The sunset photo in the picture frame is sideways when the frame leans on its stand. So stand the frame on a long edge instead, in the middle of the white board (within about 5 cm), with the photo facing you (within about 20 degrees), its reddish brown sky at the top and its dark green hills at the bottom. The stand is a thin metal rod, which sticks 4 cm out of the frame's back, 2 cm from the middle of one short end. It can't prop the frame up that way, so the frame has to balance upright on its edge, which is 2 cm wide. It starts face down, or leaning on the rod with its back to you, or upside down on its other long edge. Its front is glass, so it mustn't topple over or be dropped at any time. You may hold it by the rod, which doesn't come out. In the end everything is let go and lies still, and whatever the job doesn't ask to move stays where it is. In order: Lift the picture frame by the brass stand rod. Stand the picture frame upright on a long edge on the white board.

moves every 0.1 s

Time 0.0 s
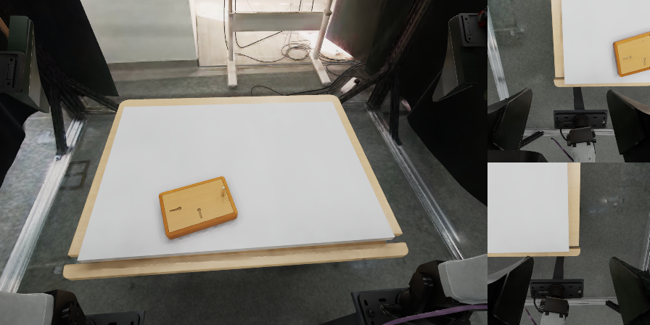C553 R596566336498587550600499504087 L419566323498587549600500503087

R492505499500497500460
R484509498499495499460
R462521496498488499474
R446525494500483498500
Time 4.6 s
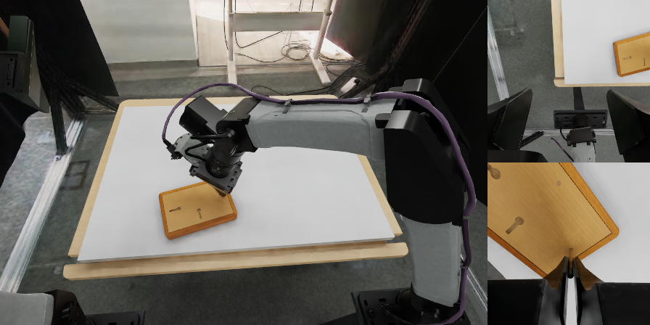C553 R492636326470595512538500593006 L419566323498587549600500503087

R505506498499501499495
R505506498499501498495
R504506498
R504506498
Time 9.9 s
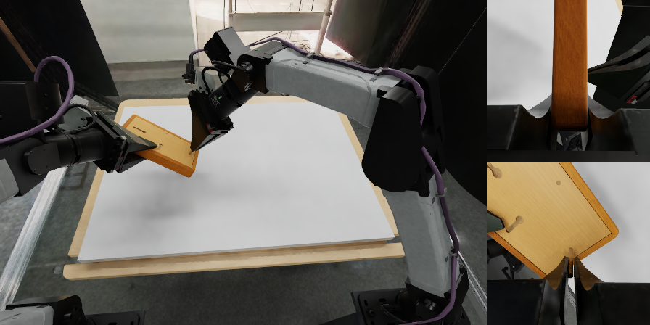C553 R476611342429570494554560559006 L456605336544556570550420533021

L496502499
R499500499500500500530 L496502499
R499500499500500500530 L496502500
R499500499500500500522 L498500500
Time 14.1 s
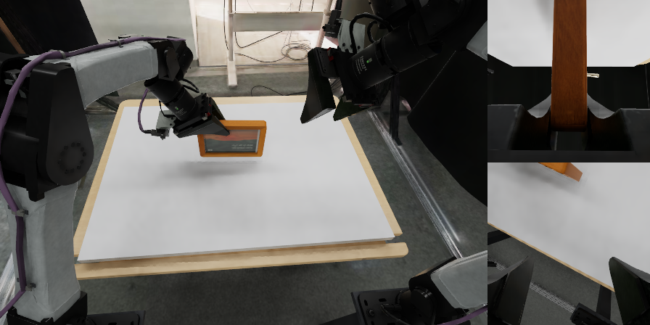C553 R541584340454581536586531540086 L495615359552585502497499600021

hold
L500498501
L500497501
L500497501
L501500501
L501503501
L500508501
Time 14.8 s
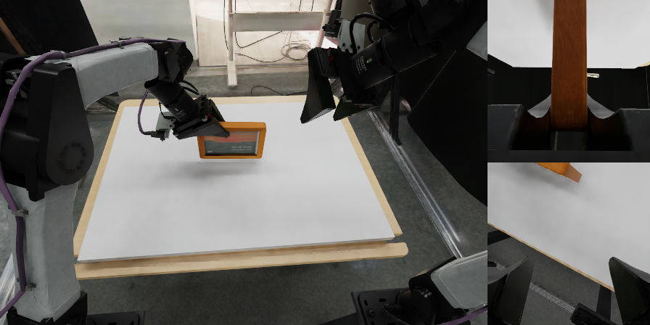C553 R541584340454581536586531540086 L495616358552586501497501600021

L500512501
L501513503
L501514505
L501512507503500499490
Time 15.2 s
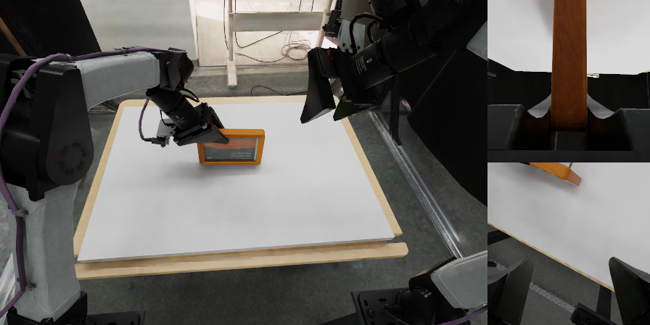C553 R541584340454581536586531540086 L495621357551586500497502600021

L501513507
L502510506
L502509505
L502507504
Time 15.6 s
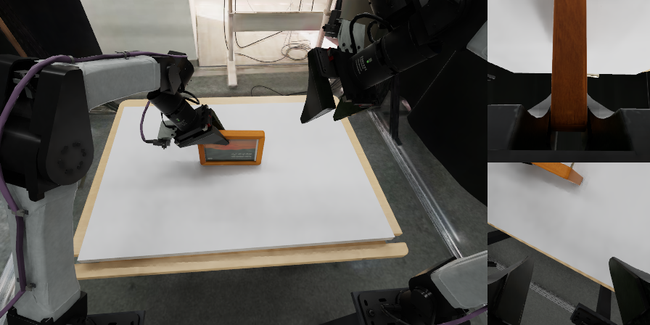C553 R541584340454581536586531540086 L495622357552586502497500600021

L501507504
L501507503
L501506503
L501506503500500500540
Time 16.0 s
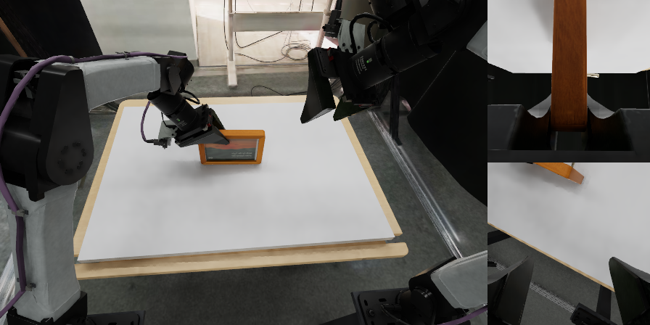C553 R541584340454581536586531540086 L495622358552585502497499600024

L500506502500500501540
L499506501499500501532
L498508500
L497507500
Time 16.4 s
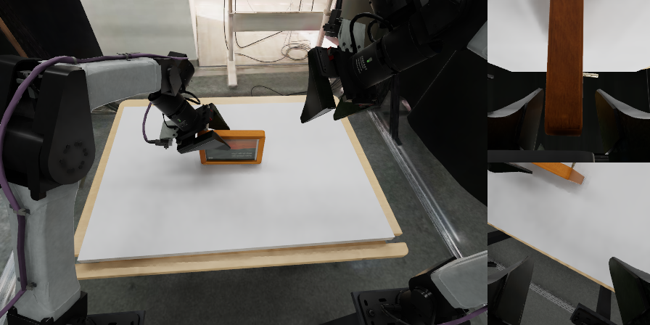C553 R541584340454581536586531540086 L496623358553585502497499600060

L498504500
L498501501
L499493501501500502527
L498487501501500502527
